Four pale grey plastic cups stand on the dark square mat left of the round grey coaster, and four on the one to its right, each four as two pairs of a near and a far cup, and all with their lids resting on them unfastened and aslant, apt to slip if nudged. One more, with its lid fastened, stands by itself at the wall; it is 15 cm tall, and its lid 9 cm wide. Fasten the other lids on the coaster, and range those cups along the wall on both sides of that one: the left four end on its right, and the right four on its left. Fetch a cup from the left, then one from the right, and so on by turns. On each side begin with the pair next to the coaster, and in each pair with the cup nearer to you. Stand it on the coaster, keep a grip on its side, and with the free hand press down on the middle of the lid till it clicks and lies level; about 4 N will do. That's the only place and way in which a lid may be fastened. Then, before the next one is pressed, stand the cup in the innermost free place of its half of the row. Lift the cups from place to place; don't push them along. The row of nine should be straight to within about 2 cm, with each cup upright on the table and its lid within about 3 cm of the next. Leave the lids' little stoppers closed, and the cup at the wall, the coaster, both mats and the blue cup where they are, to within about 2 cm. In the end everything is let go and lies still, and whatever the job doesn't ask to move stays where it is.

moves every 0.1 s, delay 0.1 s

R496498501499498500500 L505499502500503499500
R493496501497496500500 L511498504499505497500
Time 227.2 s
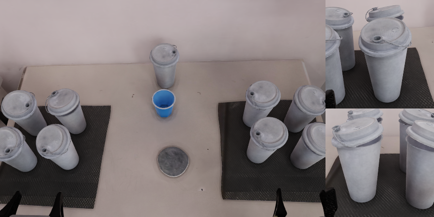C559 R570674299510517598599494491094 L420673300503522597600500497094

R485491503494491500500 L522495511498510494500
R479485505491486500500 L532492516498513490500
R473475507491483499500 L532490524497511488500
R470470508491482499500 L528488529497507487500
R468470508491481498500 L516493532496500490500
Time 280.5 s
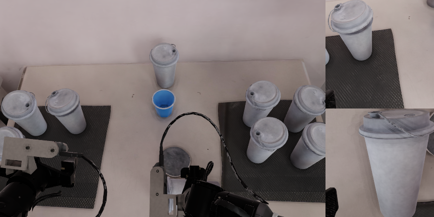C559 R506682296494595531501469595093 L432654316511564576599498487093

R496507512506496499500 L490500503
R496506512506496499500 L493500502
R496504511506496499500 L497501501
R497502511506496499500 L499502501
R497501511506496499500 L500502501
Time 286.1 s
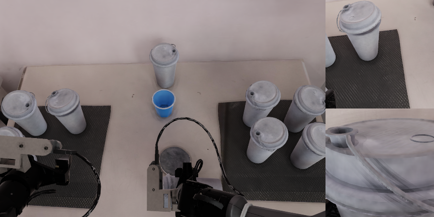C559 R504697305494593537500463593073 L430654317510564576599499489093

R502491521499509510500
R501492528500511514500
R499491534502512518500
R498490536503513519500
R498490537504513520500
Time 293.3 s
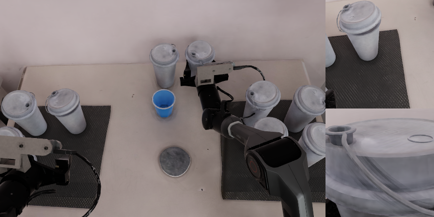C559 R520685407491507599600497510073 L430654317510564576599499489093

R499507500
R499507500
R498506500
R499504500
R499502500
hold
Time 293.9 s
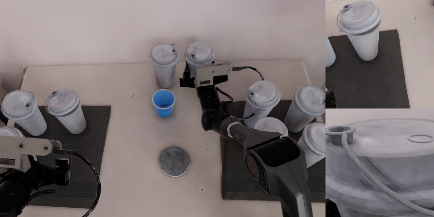C559 R520687407491508599599497510073 L430654317510564576599499489093

hold
R500501500500500500520
R500501500500500500520
R500500500500500500512
hold
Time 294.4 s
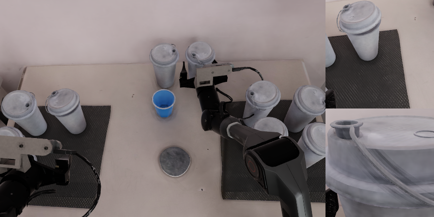C559 R519687407491508599599497510092 L430654317510564576599499489093

R501499494
R502499487
R503497480
R503492477
R503483475499500501500
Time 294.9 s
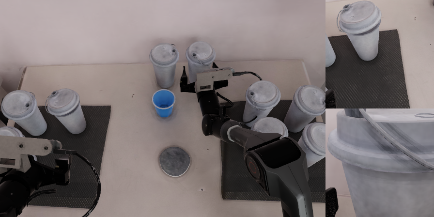C559 R520689403491509599599497510093 L430654317510564576599499489093

R503478474498500500500
R503465470495501500500
R503457467492500499500
R507454462490500498500
R512456459490499497500
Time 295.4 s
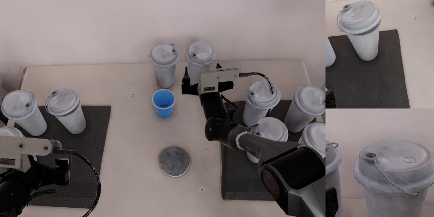C559 R521674391492513599600498509093 L430654317510564576599499489093

R517469460491499497500
R519481463492498497500
R519490465493498497500
R521495466493498497500
R524497467493498497500
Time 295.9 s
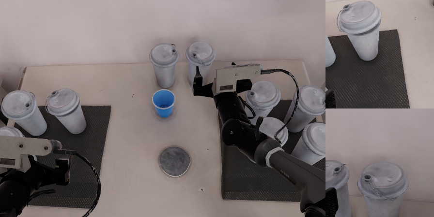C559 R527657376491519598600499509093 L430654317510564576599499489093

R525499468494498497500
R526503467494499497500
R525506467494499497500
R525509467493499497500
R516514479493498497500
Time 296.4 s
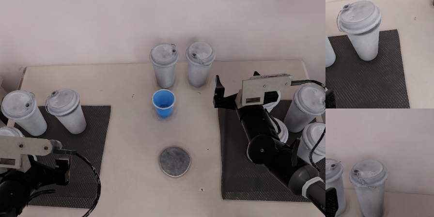C559 R538648362492519598600499509093 L430654317510564576599499489093

R515518478493498497500
R517521474492499497500
R520522468492499497500
R513522479493498496500
R512527479492499497500
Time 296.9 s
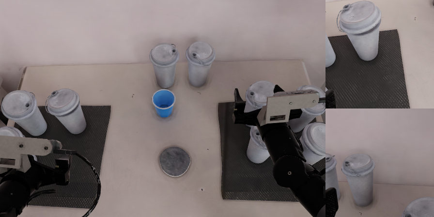C559 R547646350493520598600500507093 L430654317510564576599499489093

R513532475491499497500
R517534469491499497500
R511532479491499497500
R508536480491499497500
R508542477490499497500
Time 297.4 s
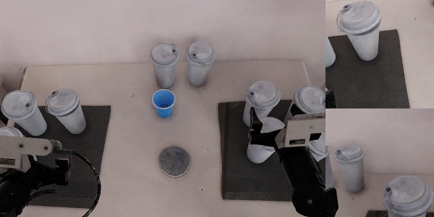C559 R555648338495520598600500505093 L430654317510564576599499489093

R511548472489499497500
R506541481489499498500
R502545483488499498500
R500551483486500497500
R501558480485501498500
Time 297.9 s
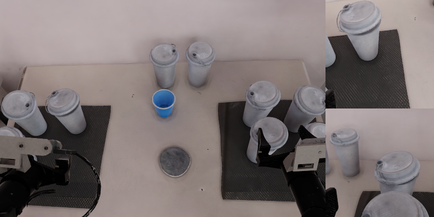C559 R559656328497523597600499504093 L430654317510564576599499489093

R500548486487501498500
R497546490487500498500
R493545493486500497500
R492546493485499497500
R492545494485499496500
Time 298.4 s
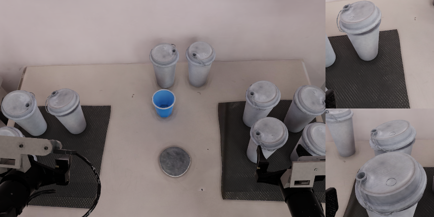C559 R560666323500529596600501500093 L430654317510564576599499489093

R492542495486499496500
R491539496487498496500
R492536497487497496500
R491535497487497496500
R490535497487497496500
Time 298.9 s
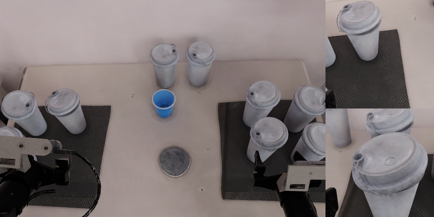C559 R559671321502533594600501497093 L430654317510564576599499489093

R490536497487497496500
R490536497487497496500
R491534497488496496500
R492530496489496496500
R493528497490496496500
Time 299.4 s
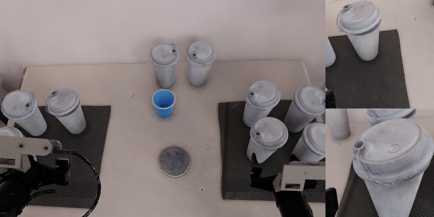C559 R558675321503537593600502496093 L430654317510564576599499489093

R492526497490496495500
R492526497490496495500
R493526497490495495500
R494522498492496496500
R495516498494497497500
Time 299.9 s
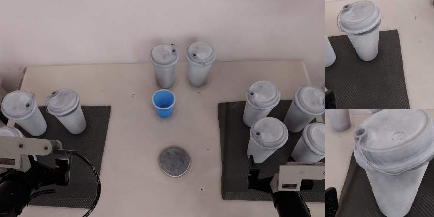C559 R557679321502541591600500498093 L430654317510564576599499489093

R497509499497498498500
R499504499
hold
hold
hold
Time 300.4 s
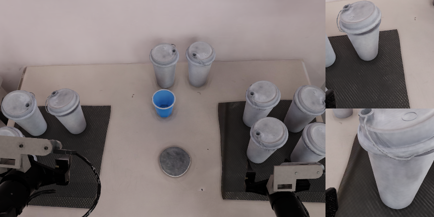C559 R556682321501545589600497500093 L430654317510564576599499489093

hold
R501503505501502501500
R502508511502504501500
R505513522505508502500
R507514528507510502500
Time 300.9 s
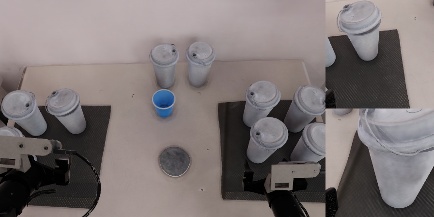C559 R556685322502546589600497499093 L430654317510564576599499489093

R507507524508508503500
R506501523508507502500
R507497522508506502500
R507496523509506501500
R507493521509506501500
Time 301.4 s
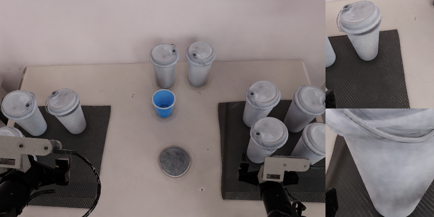C559 R557694330509546588600498491093 L430654317510564576599499489093

R506490519509506501500
R506487514508505501500
R507487513508505501500
R507487513508504501500
R507487515508504501500
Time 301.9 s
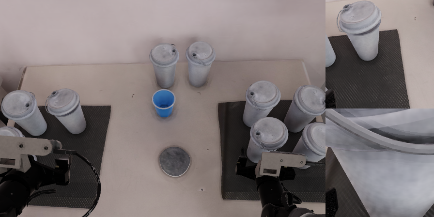C559 R558696334512544589599498488093 L430654317510564576599499489093

R507487515508504501500
R506486513508504501500
R506484510508504501500
R506483508508504501500
R506483508508504501500
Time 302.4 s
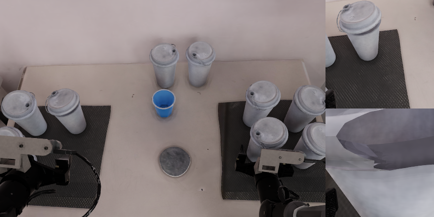C559 R558697336512544589599499487093 L430654317510564576599499489093

R506483507508504501500
R506483507508504500500
R505486505506503500500
R504490503504502500500
R503494501
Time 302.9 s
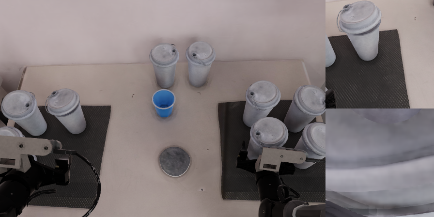C559 R559695338514539591599500484093 L430654317510564576599499489093

R502495501
R501497500
hold
hold
hold
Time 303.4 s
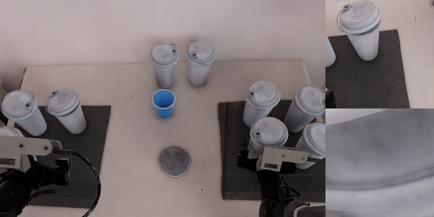C559 R559693338515538591599500484093 L430654317510564576599499489093

hold
R500501500500500500495 L500500500500500500495
R500501500500500500495 L500500500500500500495
R500500500500500500492 L500500500500500500492
R500501500500500500492 L500500500500500500492
R500501500500500500492 L500500500500500500492
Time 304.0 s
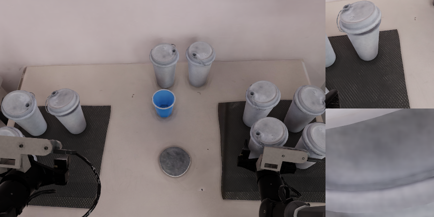C559 R559693338515538591599500484084 L430654317510564576599499489085

R500500500500500500492 L500500500500500500492
R500501500499500501492 L500500500500500500492
R500501500499500501492 L500500500500500500492
R499495499499500500492 L500500500500500500492
R497488499500499500492 L500500500500500500492
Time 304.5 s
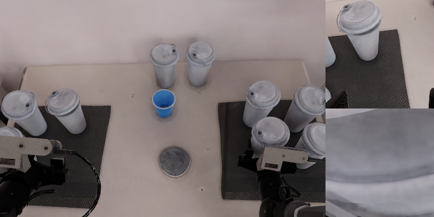C559 R560693338515538591599500484071 L430654317510564576599499489070

R491485497500496500492 L500500500500500500492
R484484496500492500495 L500500500500500500492
R472486494499486500506 L500500500500500500492
R463488492499482499500 L500500500500500500492
R454490492499477498500 L500500500500500500492
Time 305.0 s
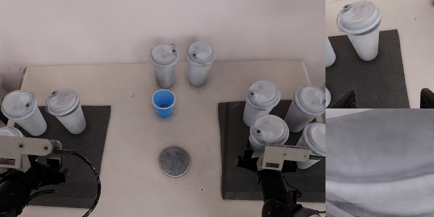C559 R556687337508538592600501490069 L430654317510564576599499489056

R450491493500474498500 L500500500500500500492
R463494496500481498500 L500500500500500500492
R462494497500481499500 L507501501499501499492
R459494497500479499500 L515501503499503497492
R456494496500478500500 L528502507498506496492
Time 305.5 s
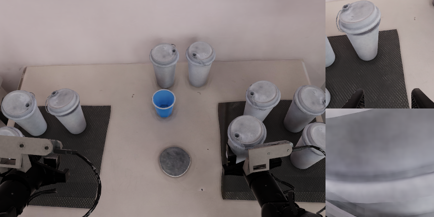C559 R541685335484538591598499517069 L430654317510564576599498488041

R456494496501478500500 L538502509498508496492
R464496497500482500500 L537501509498508496492
R465498497500483499500 L538500510499509497492
R466500497499483499500 L540500510499510497492
R467500498499483499500 L541499510499510497492
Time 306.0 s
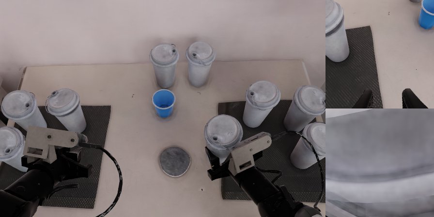C559 R526683333461537584590499543069 L444657320521568570597493478027

R466500497499483500500 L542499510499511497492
R465500498499482500500 L543499510499511498492
R470500498499485500500 L538498508499510498492
R470500499500485500500 L540498507499510497493
R470500499500485500500 L542498507499511497494
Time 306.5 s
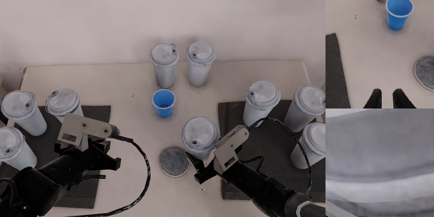C559 R513683332442538572577498564069 L460659325531571564593490466013

R475499500500488501500 L534496504500510497495
R475499499500488502500 L535496504499510497495
R474500500500488502500 L538495505499511497495
R475504501500489502500 L542495506499511497500
R478507500500490502500 L542495505499511497500
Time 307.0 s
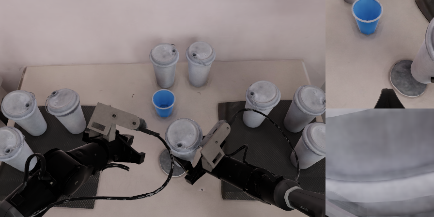C559 R503685331429539559563497577069 L475661329540573555588486455000

R485509500500494502500 L539495503499511497500
R490510501500497502500 L536494502499510496500
R495508502 L533493501499509496500
R497505503 L529492500499508496500
R498500504 L520489497500506497500
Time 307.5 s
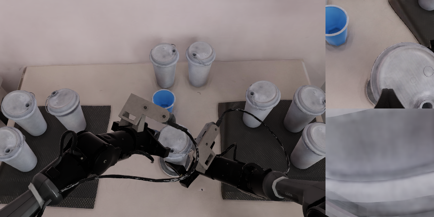C559 R498691330424539552555498583069 L490665333547575547581483444000

R500497504501502502500 L517489495500505497500
R500496504501503502500 L515488494500504497500
R500496503500503502500 L514488493500504496500
R500496503500503502500 L512488493500503496500
R500496503 L511487493500503496500
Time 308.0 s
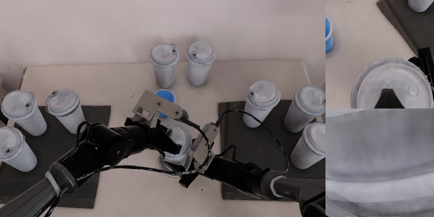C559 R498691331424539552556498583069 L496666334549576543579482441000

R500497502 L511486493500503496500
R500497501 L509485492500503496500
R500498500 L509485492500503496500
L509485492500502496500
L507484491500502496500
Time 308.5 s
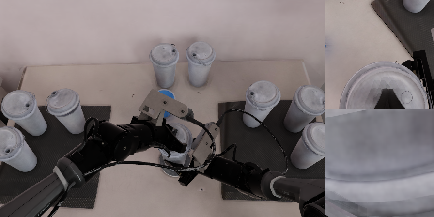C559 R498691331424538553557499582069 L499668335551576541578480440000

L505483490500502497500
L503483490500502497500
L502483490501501497500
L501483490501501497500
L501483490501501496500
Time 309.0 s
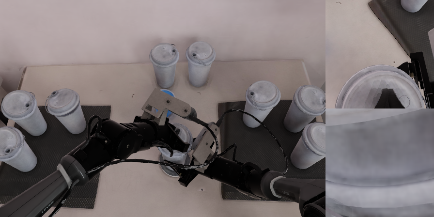C559 R498691331424538553557499582069 L501668335551576540577480440000

L500484492501501497500
L500487494501501497500
L500494496
L500498498
hold
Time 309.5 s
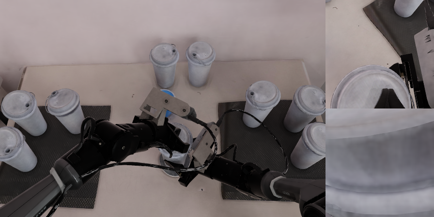C559 R498690331424538553557499582069 L501663333554574540576478439000

L500502500
L500502500
L500502500
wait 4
R500503500 L499506499
R500505500 L497512498
R500507500 L498516499
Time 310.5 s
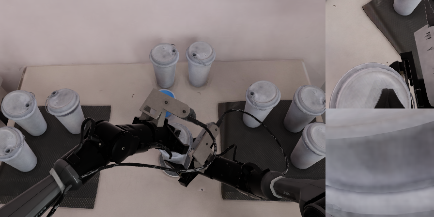C559 R498690331424537553557498582069 L501665333554575539576478439000

R500510501 L500515501
R500511501 L501512503
R500508501 L501512503
R500506501 L501513502
R500505500 L500516501
